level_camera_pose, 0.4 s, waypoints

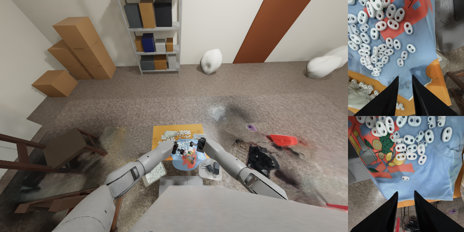R 237 1011 244, -1 100 -5, 28 5 96, 32. L -18 1016 239, 3 100 0, -41 1 -91, 26. Base. Camera 1072, -1 84 54, 100 2 0
R559753311499600495528505596032 L496754310503600500459501409026 B500500500

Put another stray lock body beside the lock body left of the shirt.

R558756312499600495537505593033 L499757311502600499461500408028
